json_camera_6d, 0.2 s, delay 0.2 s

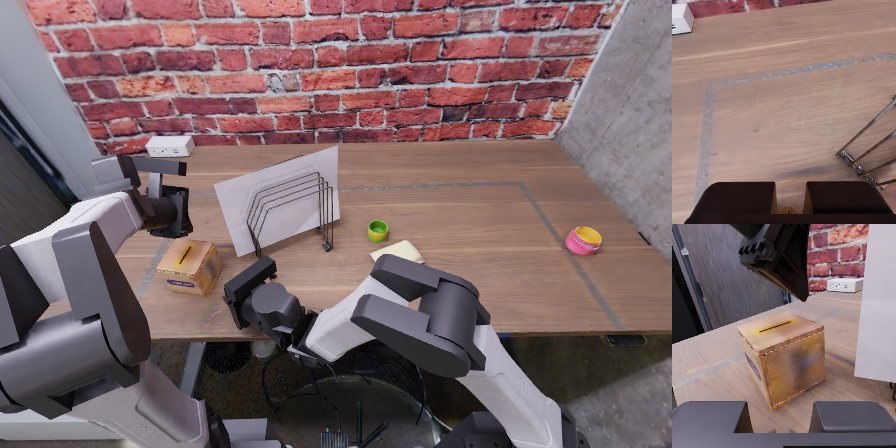R -228 158 673, -79 -35 51, 61 -47 63, 10. L -326 13 698, 11 -9 99, 99 12 -9, 1. Camera 630, -1 -70 -72
{"right": {"position": [-0.228, 0.158, 0.673], "rotation": [-0.019, -0.809, -0.588, 0.614, -0.473, 0.631], "gripper": 0.010}, "left": {"position": [-0.326, 0.013, 0.698], "rotation": [0.107, -0.989, -0.099, 0.989, 0.116, -0.095], "gripper": 0.001}}

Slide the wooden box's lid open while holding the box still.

{"right": {"position": [-0.275, 0.160, 0.665], "rotation": [0.057, -0.769, -0.637, 0.515, -0.524, 0.678], "gripper": 0.000}, "left": {"position": [-0.326, 0.013, 0.698], "rotation": [0.105, -0.990, -0.099, 0.989, 0.115, -0.095], "gripper": 0.002}}
